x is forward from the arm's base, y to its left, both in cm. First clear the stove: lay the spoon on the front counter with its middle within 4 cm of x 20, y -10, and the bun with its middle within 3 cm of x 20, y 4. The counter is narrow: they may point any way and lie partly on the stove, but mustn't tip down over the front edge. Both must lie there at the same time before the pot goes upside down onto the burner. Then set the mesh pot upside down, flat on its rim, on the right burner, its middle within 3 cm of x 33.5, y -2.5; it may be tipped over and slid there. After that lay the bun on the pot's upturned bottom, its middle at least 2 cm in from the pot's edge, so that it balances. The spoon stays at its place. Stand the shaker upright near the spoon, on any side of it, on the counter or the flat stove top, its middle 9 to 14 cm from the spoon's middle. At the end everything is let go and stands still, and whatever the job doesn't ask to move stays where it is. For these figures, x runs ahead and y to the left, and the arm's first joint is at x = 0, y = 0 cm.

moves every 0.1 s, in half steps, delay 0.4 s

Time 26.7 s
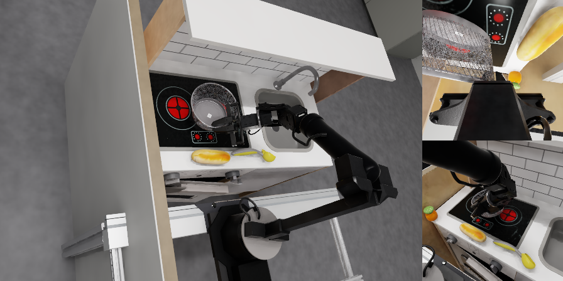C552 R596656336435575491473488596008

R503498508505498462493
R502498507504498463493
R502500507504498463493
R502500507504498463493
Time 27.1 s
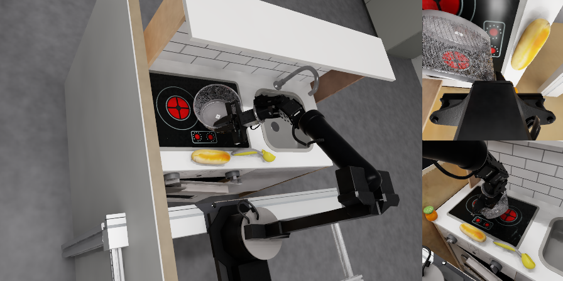C552 R598656336459591492471496596008

R502498507503496462493
R502500504503496462493
R503502503501498463493
R502504504500498462493
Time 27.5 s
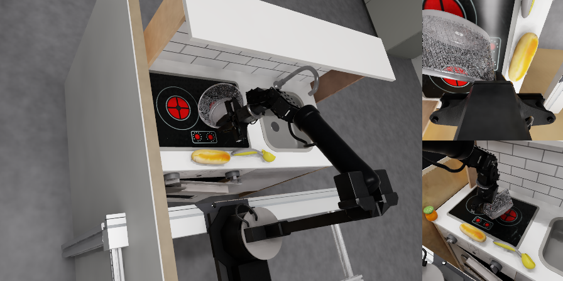C552 R600656337483598493472501596008

R502504504500498462493
R503504503500498462493
R503504503500498462493
R503504503500498462493
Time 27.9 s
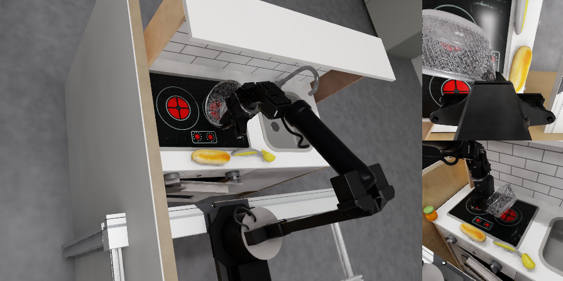C552 R603655339514599496473508596008

R503504503500498462493
R503506503498498460493
R502508504498498460493
R502512504500498459493
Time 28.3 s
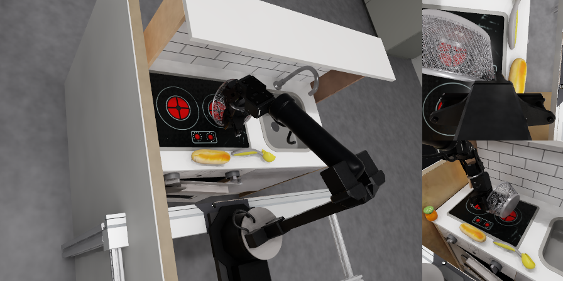C552 R605654339541591496477515596008

R500516503500498459493
R499518501500498462493
R499518501500498462493
R501518501500498459493
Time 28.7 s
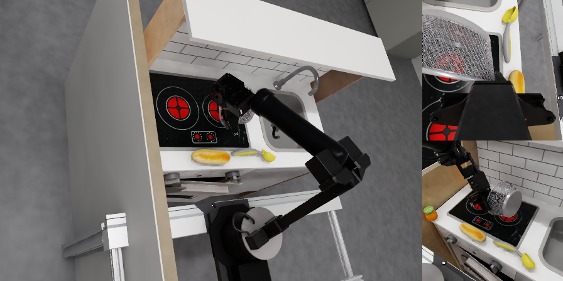C552 R607654340562578495482520596008

R501518501500498459493
R501520501500500459493
R500518500500500459493
R501518501498498460493
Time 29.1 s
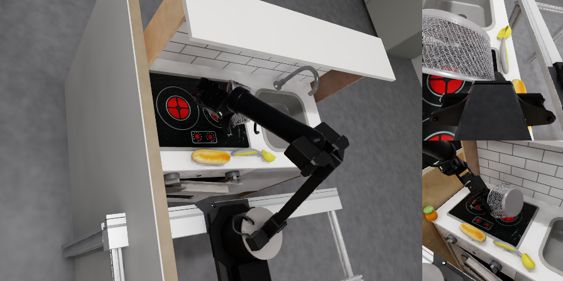C552 R608657341583555494491525596008

R501518501500498462493
R499514501500498476493
R497514500499498486493
R497516500501498487493
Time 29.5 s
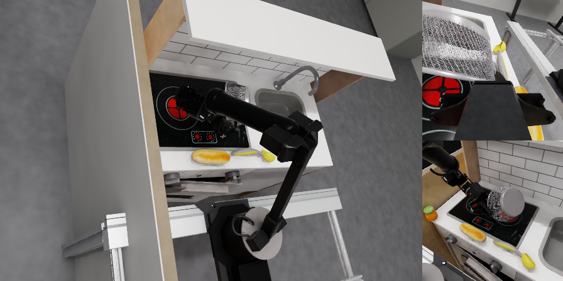C552 R610659341595529493499527596008

R497514500501498487493
R497514500500498492493
R497512500
R497508500
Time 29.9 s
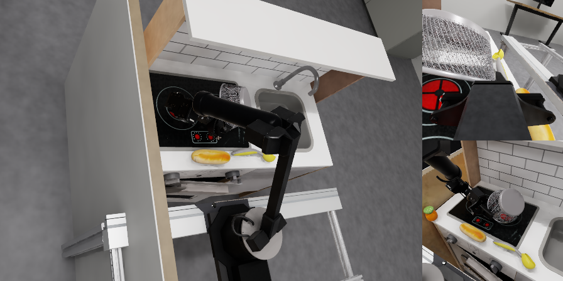C552 R610661341598517492503527596008

R497506500
R497504500
R497502500
hold
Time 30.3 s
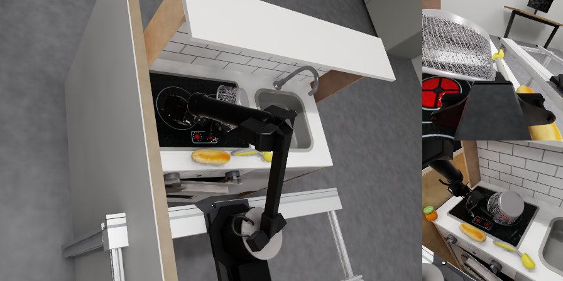C552 R610663341599513492504527596008

hold
R499502501501498499514
R500502500500498500513
R500500500500500500509
